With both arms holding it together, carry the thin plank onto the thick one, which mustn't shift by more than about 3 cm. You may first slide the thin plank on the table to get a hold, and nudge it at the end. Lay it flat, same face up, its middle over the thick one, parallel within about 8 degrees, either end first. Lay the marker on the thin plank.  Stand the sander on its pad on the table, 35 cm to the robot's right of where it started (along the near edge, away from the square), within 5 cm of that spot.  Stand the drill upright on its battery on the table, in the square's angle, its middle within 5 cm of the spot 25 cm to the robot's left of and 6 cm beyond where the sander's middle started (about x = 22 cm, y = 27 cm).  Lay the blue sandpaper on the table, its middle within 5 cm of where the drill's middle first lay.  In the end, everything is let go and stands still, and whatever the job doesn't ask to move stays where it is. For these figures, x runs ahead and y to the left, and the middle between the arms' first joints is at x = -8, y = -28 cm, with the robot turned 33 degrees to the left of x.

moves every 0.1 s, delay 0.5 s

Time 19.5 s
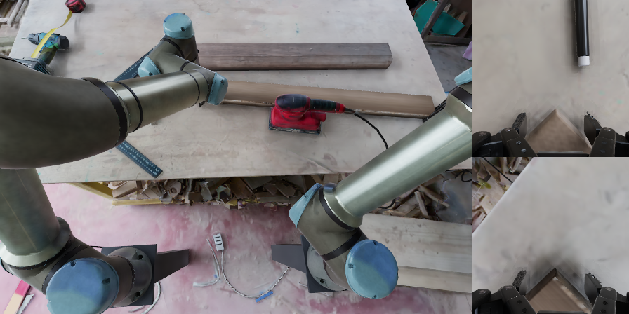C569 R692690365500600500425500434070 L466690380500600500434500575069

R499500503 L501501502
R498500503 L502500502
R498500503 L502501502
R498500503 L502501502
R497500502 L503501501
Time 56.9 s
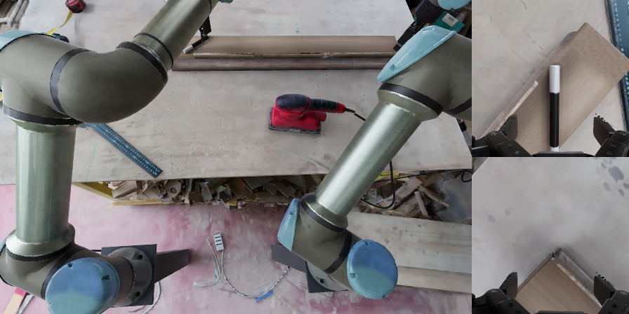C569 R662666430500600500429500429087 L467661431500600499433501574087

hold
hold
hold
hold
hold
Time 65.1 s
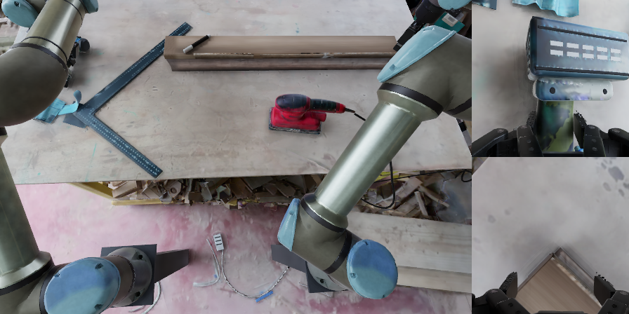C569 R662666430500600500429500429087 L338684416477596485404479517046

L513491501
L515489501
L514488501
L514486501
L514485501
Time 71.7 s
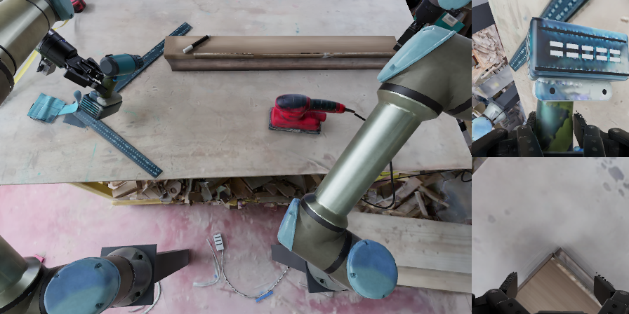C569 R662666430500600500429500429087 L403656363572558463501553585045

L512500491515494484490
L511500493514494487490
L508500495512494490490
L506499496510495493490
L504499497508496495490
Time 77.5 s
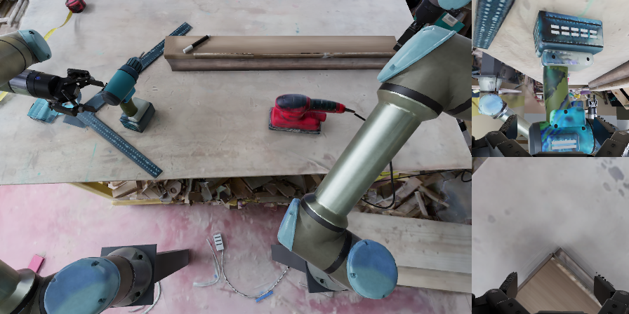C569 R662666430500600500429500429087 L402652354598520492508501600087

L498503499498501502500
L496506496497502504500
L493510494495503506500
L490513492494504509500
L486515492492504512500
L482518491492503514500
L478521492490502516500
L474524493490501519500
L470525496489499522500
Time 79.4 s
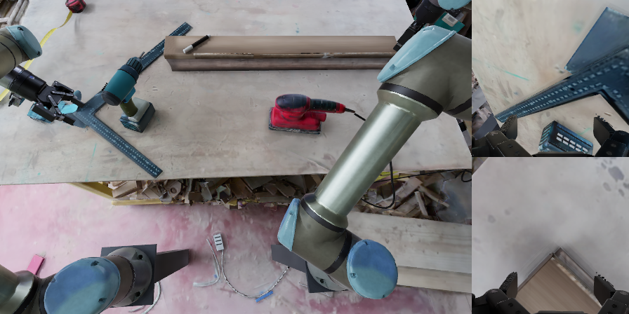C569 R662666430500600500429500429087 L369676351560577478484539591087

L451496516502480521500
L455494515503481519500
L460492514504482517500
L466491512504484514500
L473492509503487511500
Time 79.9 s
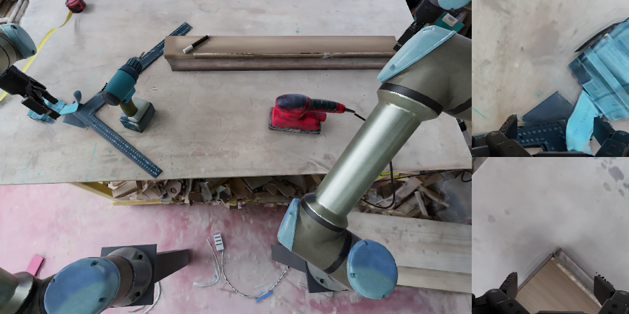C569 R662666430500600500429500429087 L347680359531594488447528580087

L480493507503490508500
L487495505502494505500
L495498502501498502500
hold
hold
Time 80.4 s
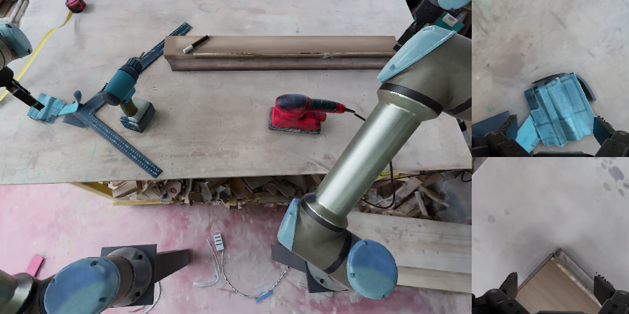C569 R662666430500600500429500429087 L328677365506600497422506562087

hold
hold
L500506500
L500512500
L501517500
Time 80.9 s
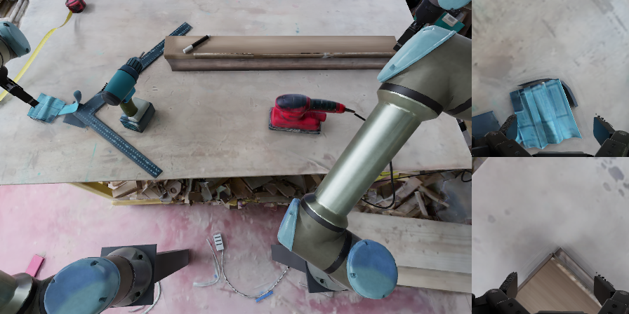C569 R662666430500600500429500429087 L323676366500600500418500557087

L501518499
L501513499
L500513500
L500513500
L501515500
L501513499
L501512500
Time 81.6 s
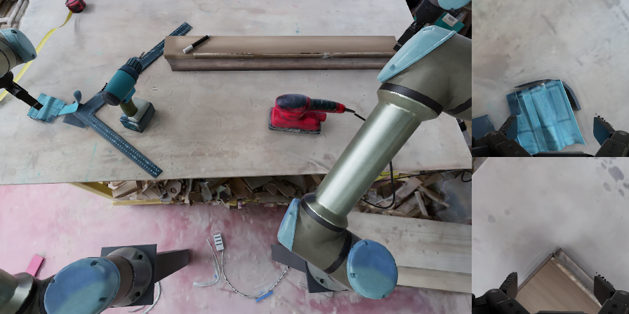C569 R662666430500600500429500429087 L324681366500600500418500557087

L501512500
L501511500
L501508499
L500506499
L500505500
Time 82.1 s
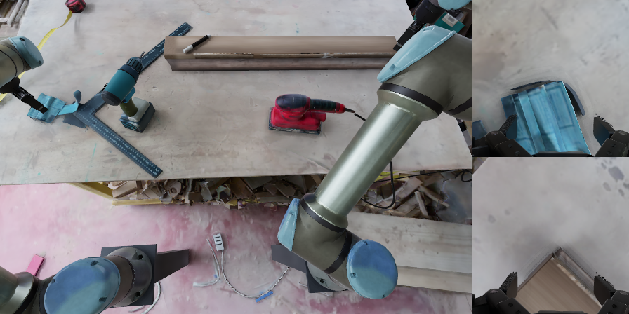C569 R662666430500600500429500429087 L324686366500600500418500557087

L500506500
L500506500
L500504500
L500503499
L500502499500500500460
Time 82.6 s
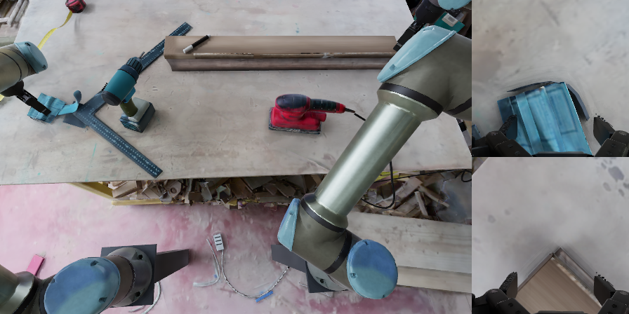C569 R662666430500600500429500429087 L324690366500600500418500557087

L500501499500500500460
L500501500500500500460
L500501500500500500476
L500501500500500500487
L500500500500500500488
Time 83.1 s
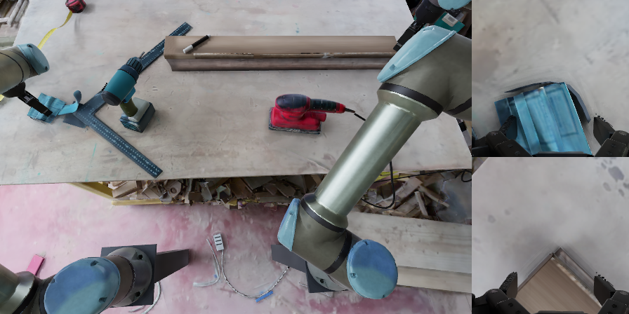C569 R662666430500600500429500429087 L324691366500600500418500557087

L500500500500500500488
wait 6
L500494500
L500488500
L500483500
L499485501
L500492501
L500496501
L500497501
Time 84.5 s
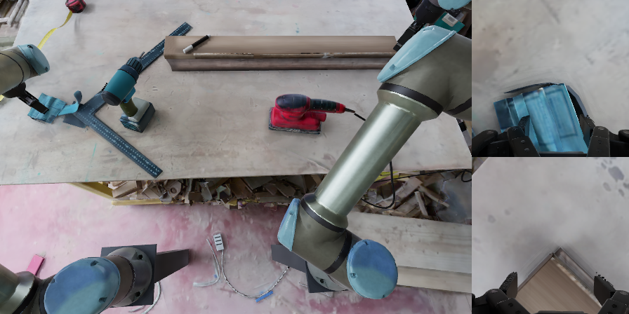C569 R662666430500600500429500429087 L324691366500600500418500557060

L500497501
L500497501
L500498501
hold
hold
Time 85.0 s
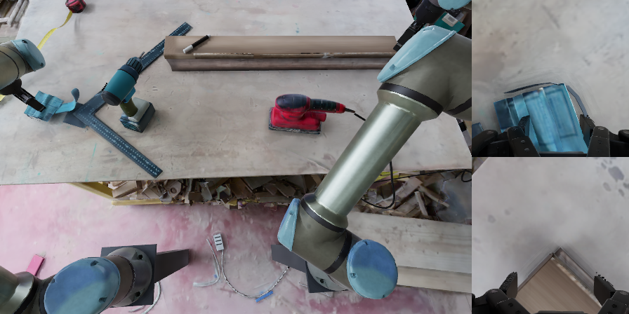C569 R662666430500600500429500429087 L324687366500600499418500557060

hold
L499500501
L499500503500502500490
L498500505500505500490
L497501508500508500490
L497501511500510500490
L496501514500513500490
L496502516500516501490
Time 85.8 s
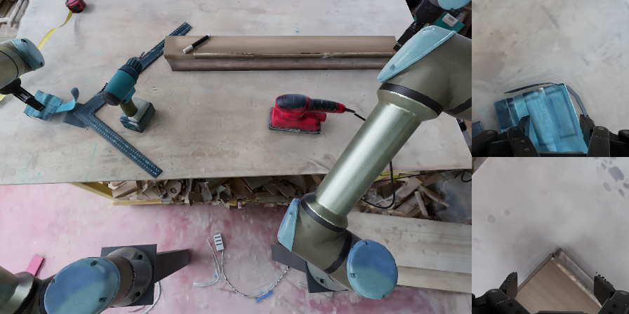C569 R662666430500600500429500429087 L324686367500600500418500557060

L494502518501518501490
L494502520501520501490
L493501522501521500490
L494501523500523501490
L494502525500525501490
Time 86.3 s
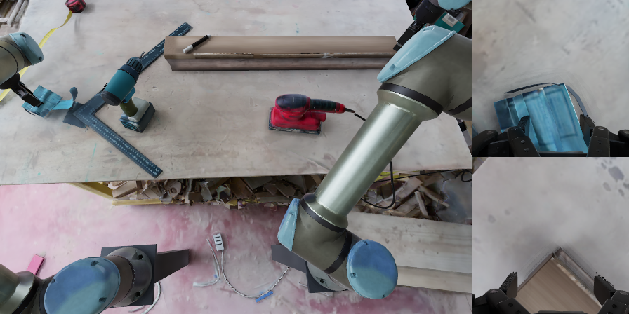C569 R662666430500600500429500429087 L322686371500600501427499569060

L494502526500526502490
L493502526500527501490
L494502527500528502490
L493502527500530502490
L494503528500530502490
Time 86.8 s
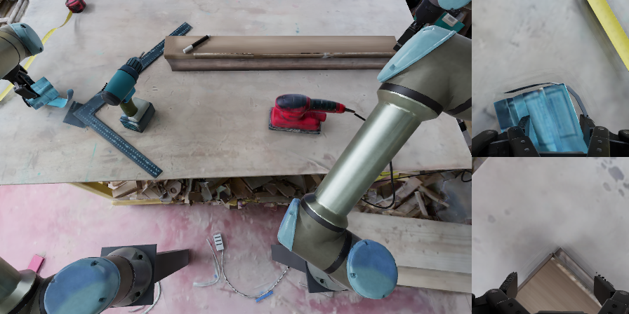C569 R662666430500600500429500429087 L319685381498600503453497588060

L494503527500531502490
L495503527500531502490
L495503527500531502490
L495503527500531502490
L496504526500531503490
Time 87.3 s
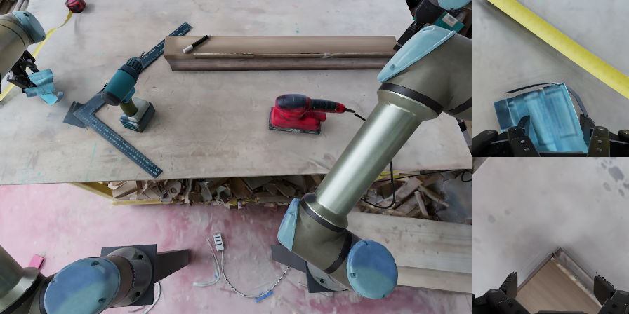C569 R662666430500600500429500429087 L316685394497600505496495600060

L496504524500531503490
L497504523500530503490
L497504522499530503490
L498504522499529503490
L498505520499528503490
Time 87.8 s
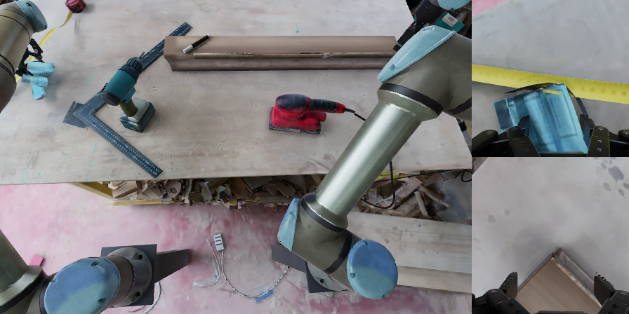C569 R662666430500600500429500429087 L313684406496600507544495590060

L498505519499527503490
L499505517499526503490
L499504516499524503490
L499505514499522503490
L499505513499521503490
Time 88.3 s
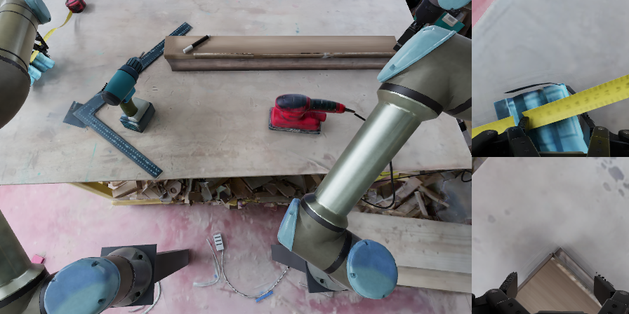C569 R662666430500600500429500429087 L312685417495599509580499560060

L500505511499519502490
L500505509500517502490
L501505508500515502490
L501505507500513502490
L501505506499510501490
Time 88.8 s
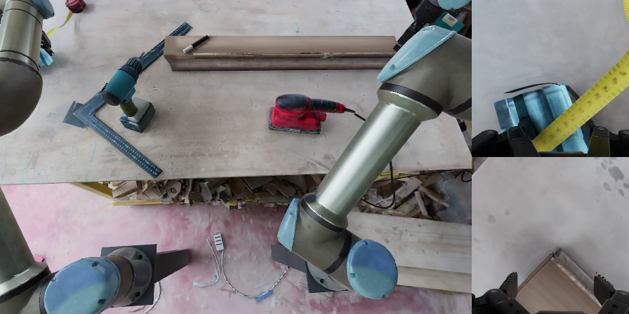C569 R662666430500600500429500429087 L311685426493599511598504521060

L500504503499507501490
L500504502499504500490
L500504500
L500503500
L500504499
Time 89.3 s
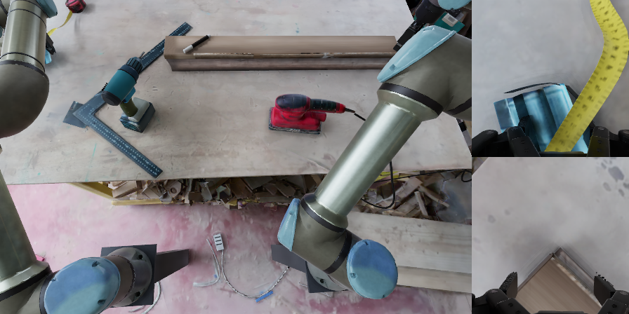C569 R662666430500600500429500429087 L311686430493599513600507499060

L500504499
L500503499
hold
hold
hold
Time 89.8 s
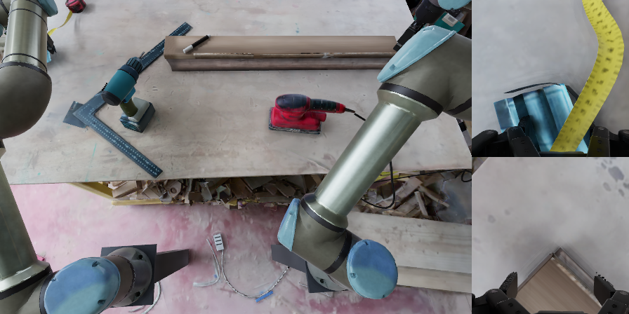C569 R662666430500600500429500429087 L311686430493599512600507495060

L500504500
L500508500
L500509500
L500507500
L500505500
L500506500
L500504500
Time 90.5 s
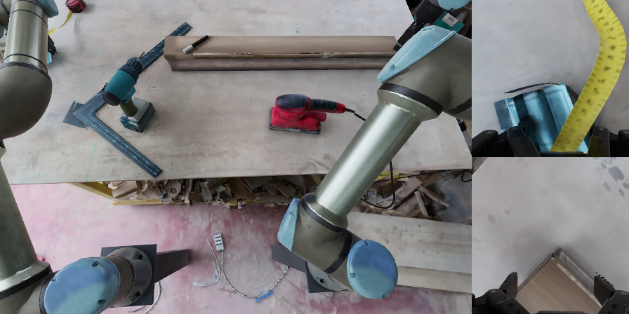C569 R662666430500600500429500429087 L311687430493599512600507495060

L500503499
L500502499500500500520
L500501499500500500520
L500498500500500500520
L500498500500500500512
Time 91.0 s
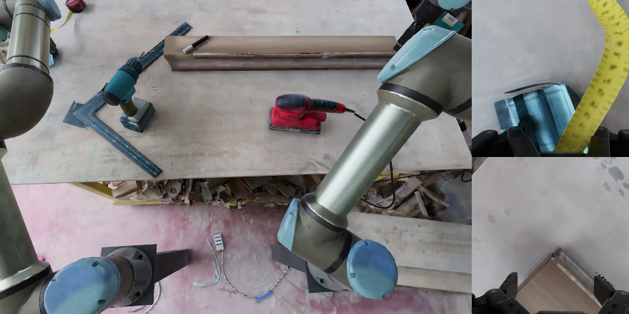C569 R662666430500600500429500429087 L311690430493599512600507495060

L500498500
hold
hold
hold
hold
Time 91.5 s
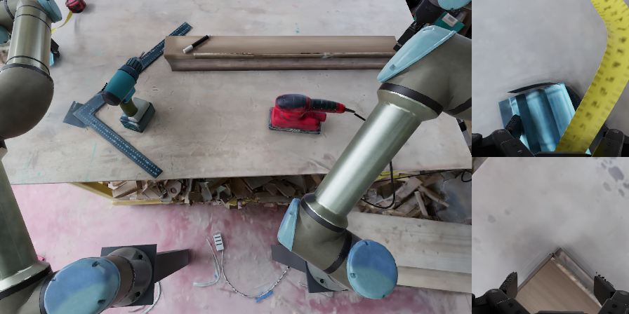C569 R662666430500600500429500429087 L311691430494599512600507495079

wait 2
L500494500500500500508
L501488499500500500508
L501483498500500500508
L502483497
L502484497
L502485497
L502484498
L501489499
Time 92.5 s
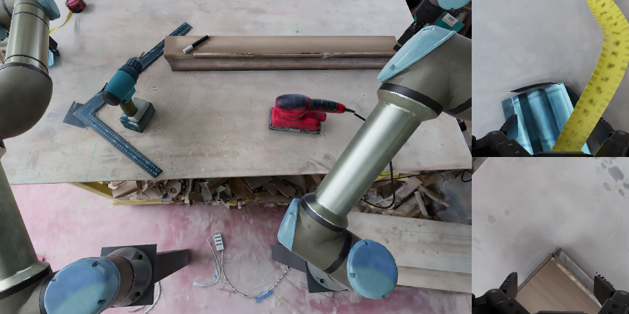C569 R662666430500600500429500429087 L311688430493599512600507495087

L502489498
L502488499
L502484498
L502484498
L502483498
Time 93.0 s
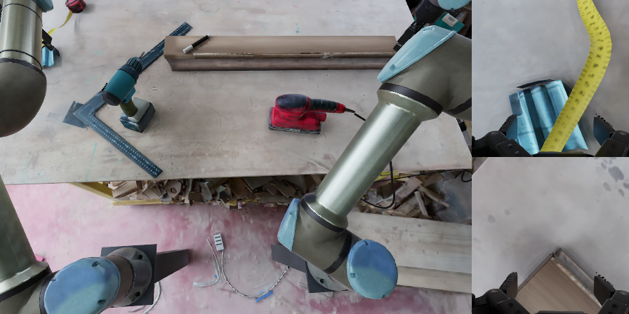C569 R662666430500600500429500429087 L311681428493599512600507495087

L502483498
L502484498
L501488499
L501494500
hold
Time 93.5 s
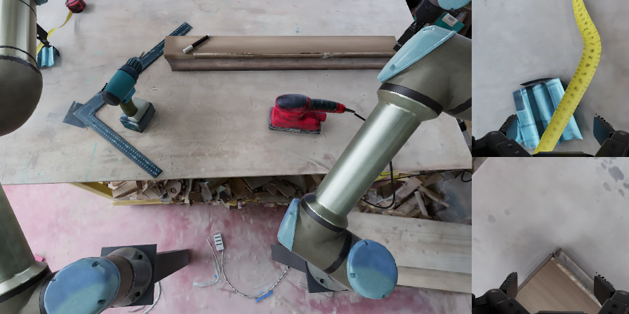C569 R662666430500600500429500429087 L312674427494599512600507495087

hold
hold
hold
hold
hold
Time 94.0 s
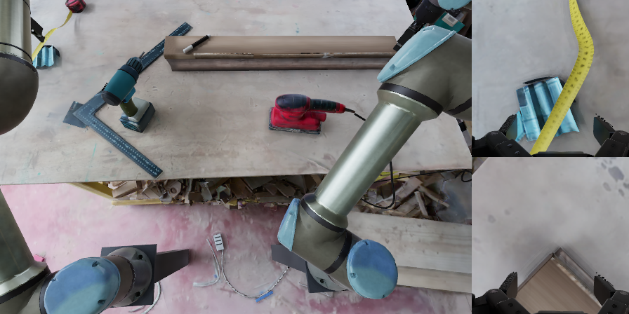C569 R662666430500600500429500429087 L312669427494599512600507495087

hold
hold
hold
hold
hold
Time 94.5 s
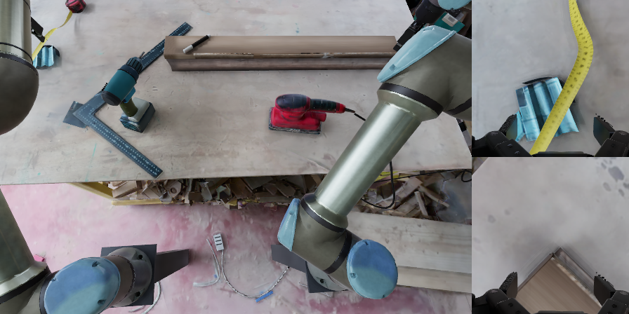C569 R662666430500600500429500429087 L312669427494599512600507495087

hold
hold
hold
hold
hold
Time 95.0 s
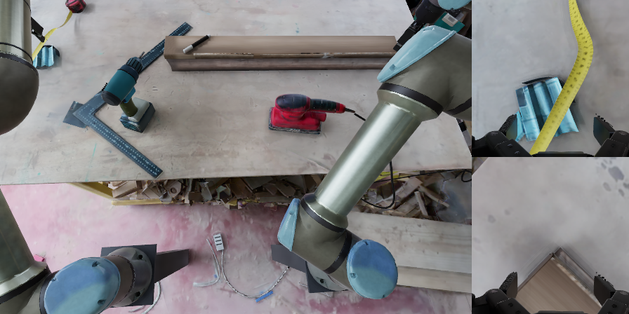C569 R662666430500600500429500429087 L313669427494599512600507495087

done
